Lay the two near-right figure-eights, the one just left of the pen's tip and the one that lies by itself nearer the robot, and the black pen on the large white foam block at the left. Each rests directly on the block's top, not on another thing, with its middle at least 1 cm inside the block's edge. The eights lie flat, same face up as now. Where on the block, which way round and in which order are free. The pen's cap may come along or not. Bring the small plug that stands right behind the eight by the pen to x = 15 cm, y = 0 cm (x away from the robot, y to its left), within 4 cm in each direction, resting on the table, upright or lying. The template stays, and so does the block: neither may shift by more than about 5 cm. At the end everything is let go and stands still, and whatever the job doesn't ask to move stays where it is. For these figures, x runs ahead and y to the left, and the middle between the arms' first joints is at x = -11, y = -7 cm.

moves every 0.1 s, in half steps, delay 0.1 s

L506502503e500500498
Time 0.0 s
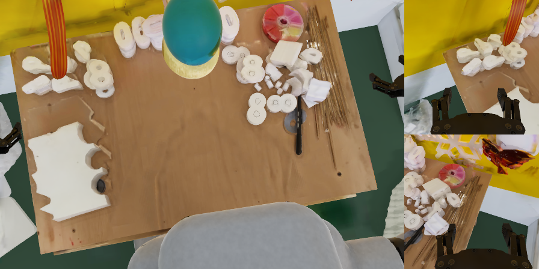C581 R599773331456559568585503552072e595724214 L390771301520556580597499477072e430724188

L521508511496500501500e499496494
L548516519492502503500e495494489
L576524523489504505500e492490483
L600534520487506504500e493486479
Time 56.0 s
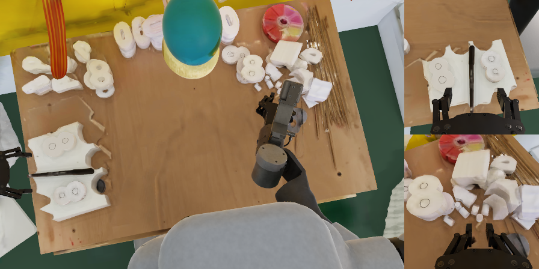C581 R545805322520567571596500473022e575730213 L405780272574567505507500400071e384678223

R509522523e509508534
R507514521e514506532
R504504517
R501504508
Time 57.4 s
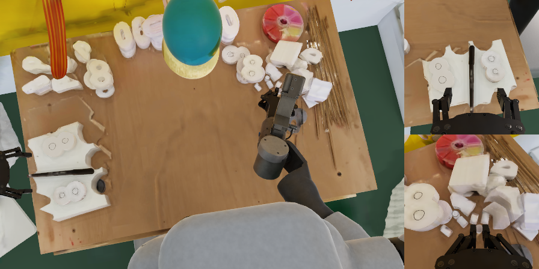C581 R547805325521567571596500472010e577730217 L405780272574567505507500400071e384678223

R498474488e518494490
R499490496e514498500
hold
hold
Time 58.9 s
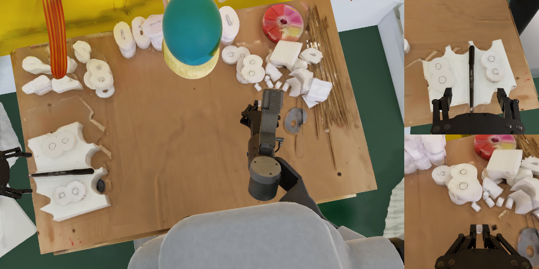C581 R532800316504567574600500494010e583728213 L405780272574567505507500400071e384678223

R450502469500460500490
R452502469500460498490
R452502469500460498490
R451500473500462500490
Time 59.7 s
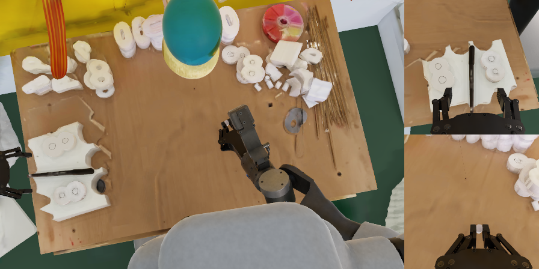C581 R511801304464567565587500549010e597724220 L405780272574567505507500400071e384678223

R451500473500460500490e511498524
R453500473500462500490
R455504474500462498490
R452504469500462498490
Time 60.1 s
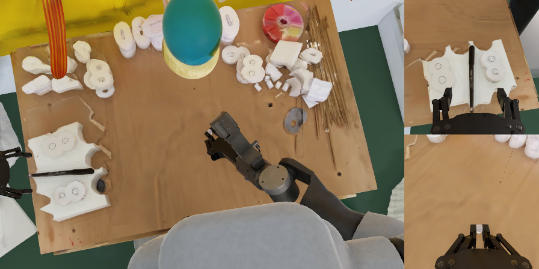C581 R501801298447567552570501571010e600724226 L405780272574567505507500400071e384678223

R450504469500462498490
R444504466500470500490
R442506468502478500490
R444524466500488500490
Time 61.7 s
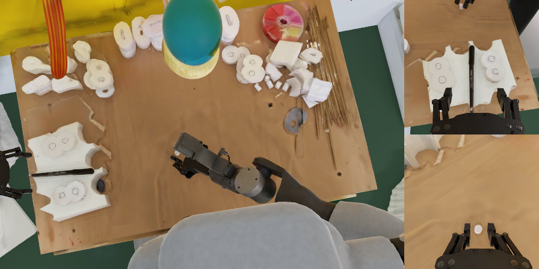C581 R482809288435567536548500588027e591728233 L405780272574567505507500400071e384678223

R503484496
R503464496
R509436495500502502540
R517418492500502502540
R519428491502500502532
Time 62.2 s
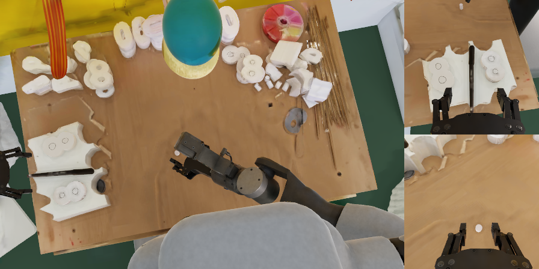C581 R484801286435568536548500588049e595727232 L405780272574567505507500400071e384678223

R518442490502500502512
R513472494
R504490499
hold
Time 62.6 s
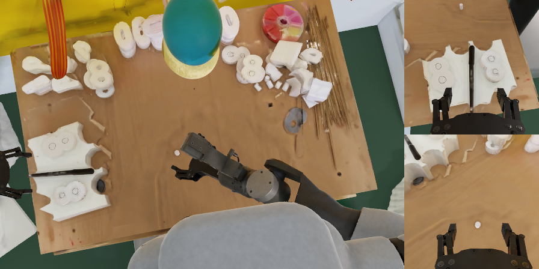C581 R486791285435567536548500588071e600724230 L405780272574567505507500400071e384678223

hold
hold
hold
hold
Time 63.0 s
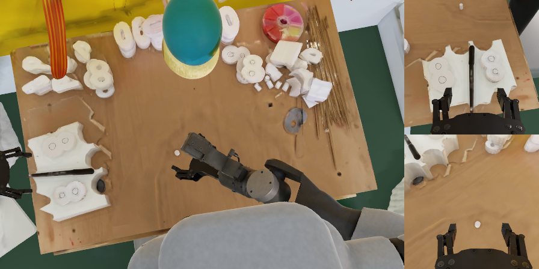C581 R487791285435567536548500588071e600724230 L405780272574567505507500400071e384678223

hold
hold
hold
hold
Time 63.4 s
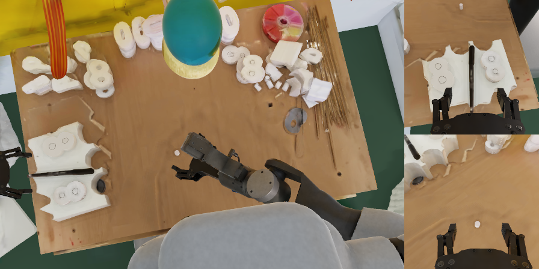C581 R487791285435567536548500587071e600724230 L405780272574567505507500400071e384678223

hold
hold
hold
hold
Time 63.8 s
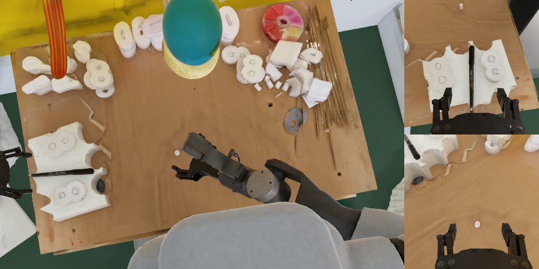C581 R487791285435567536548500587071e600724230 L405780272574567505507500400071e384678223

done
